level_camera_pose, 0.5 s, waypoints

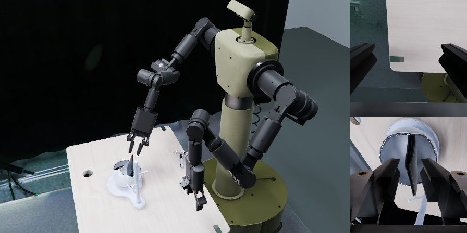R -188 1026 1219, -32 89 -33, 94 35 1, 26. L 74 1012 903, 2 100 1, -38 0 93, 74. Camera 1186, 0 56 83, 100 0 0
R453756555468589467594535501026 L518753476502600501462500593074

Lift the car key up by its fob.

R474750566485594471589525537045
